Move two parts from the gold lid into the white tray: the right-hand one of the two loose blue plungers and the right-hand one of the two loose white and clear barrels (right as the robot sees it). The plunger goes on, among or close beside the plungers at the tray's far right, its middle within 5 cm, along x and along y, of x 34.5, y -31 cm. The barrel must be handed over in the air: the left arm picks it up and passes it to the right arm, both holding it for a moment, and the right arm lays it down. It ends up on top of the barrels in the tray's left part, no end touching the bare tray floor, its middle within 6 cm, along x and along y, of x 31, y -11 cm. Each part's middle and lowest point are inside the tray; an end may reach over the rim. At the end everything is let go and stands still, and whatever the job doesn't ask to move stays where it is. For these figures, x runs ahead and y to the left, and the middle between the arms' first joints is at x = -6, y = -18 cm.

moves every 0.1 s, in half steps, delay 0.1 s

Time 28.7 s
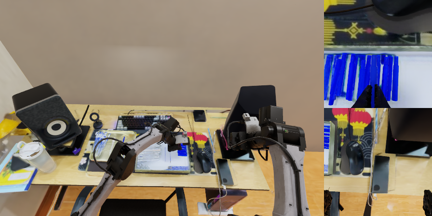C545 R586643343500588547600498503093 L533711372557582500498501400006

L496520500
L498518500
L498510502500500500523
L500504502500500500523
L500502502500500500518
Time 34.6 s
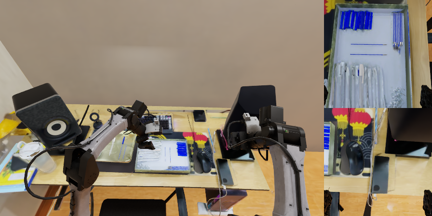C545 R587643343500588547600498503094 L494674362557582499498500400094

L500494500
L500494500
done
